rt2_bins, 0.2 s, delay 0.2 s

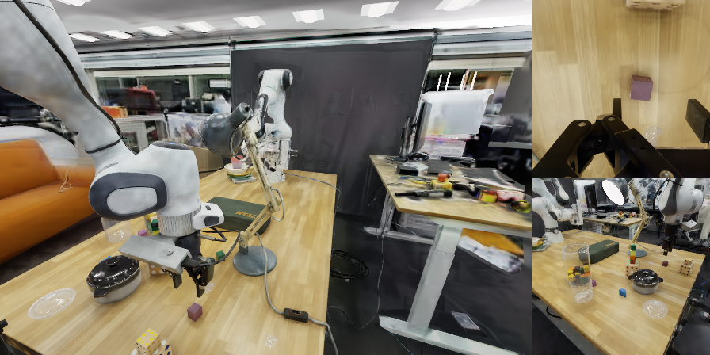R 463 -134 95, -1 0 -100, -16 99 0, 62. Camera 200 -494 515, 82 47 -32, 50 -86 2

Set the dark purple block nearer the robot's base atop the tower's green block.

0 128 129 127 129 129 127 73
